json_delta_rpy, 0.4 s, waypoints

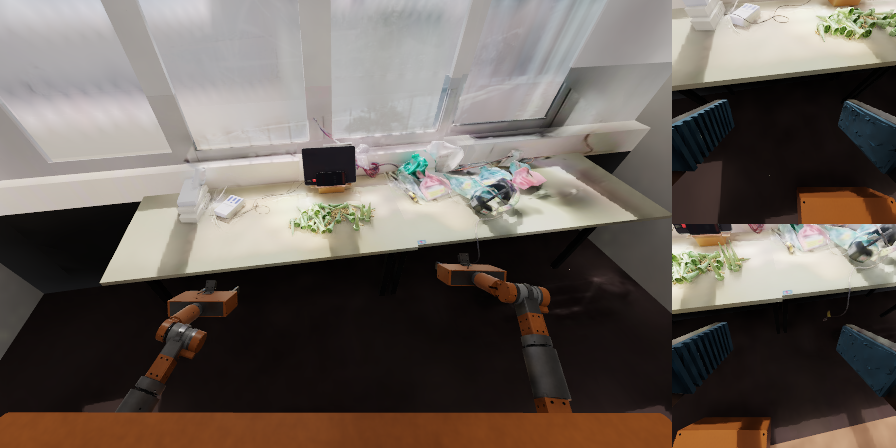R 604 -388 226, 74 0 -67, -1 -100 -2, 88. L 540 374 177, 75 -1 -66, -1 -100 1, 88. Base. Camera 59 -1 966, 71 0 -71, 0 -100 0

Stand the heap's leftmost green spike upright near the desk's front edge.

{"right": {"position": {"x": 0.2, "y": 0.2, "z": 0.2}, "rotation": {"roll": 0.0, "pitch": -0.1, "yaw": 0.0}}, "left": {"position": {"x": -0.1, "y": 0.0, "z": -0.2}, "rotation": {"roll": 0.0, "pitch": 0.0, "yaw": 0.1}}, "base": {"forward": 19.9, "left": -5.4, "turn_left": -0.9}}
